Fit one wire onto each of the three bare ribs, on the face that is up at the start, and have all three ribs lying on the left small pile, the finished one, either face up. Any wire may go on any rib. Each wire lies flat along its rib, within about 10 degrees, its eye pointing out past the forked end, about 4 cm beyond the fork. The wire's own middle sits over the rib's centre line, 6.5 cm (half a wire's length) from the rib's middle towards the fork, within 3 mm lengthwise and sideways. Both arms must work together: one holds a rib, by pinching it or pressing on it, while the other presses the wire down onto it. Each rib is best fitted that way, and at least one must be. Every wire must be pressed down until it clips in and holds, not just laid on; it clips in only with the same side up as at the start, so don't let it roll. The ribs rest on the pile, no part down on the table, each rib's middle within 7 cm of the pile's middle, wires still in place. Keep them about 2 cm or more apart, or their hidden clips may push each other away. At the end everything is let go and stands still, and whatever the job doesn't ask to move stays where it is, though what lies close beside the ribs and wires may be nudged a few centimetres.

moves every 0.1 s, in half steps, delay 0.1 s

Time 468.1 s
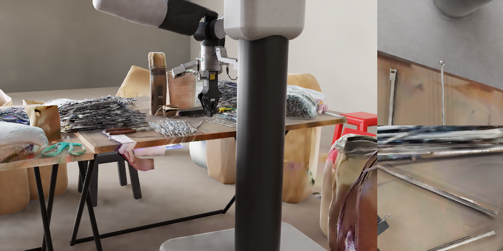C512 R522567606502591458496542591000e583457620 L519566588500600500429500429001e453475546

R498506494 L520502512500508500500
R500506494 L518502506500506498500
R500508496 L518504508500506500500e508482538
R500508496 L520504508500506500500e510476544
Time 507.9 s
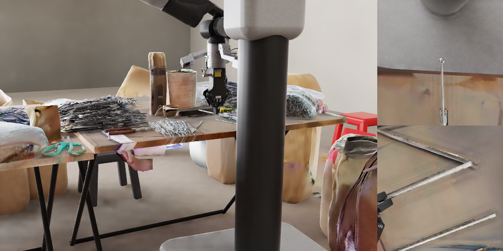C512 R530558614502590457496543590000e590451624 L522564590501600500414501449001e456455569

R510504512 L426500476500518502500
R508504508 L454500484500510502500
R508502508 L456500482498508500500
R510502510e500488504 L444498478498516500500
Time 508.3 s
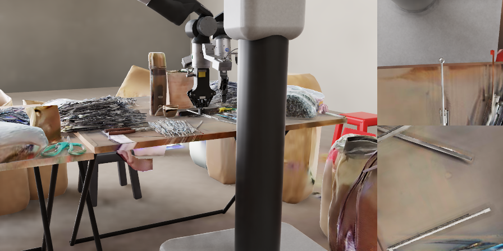C512 R532558616502590457496543590000e591450624 L511564587500600500409500458001e448449565

R512502512e500488504 L426500476500516502500
R514504518 L430500476500514500500
R512502516 L436502476498510500500
R512502514 L450502482498506500500e472494458
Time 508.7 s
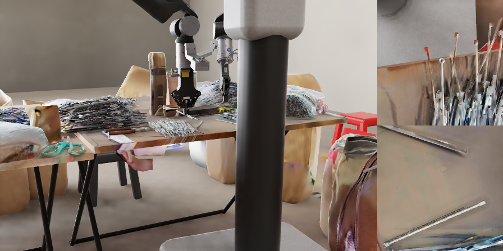C512 R533558617502590457496543590000e591449625 L498564583501600500405501468001e441444559

R510502514 L464512486e480510464
R510502512 L476520486
R510504512 L480522492
R508502508 L480516496
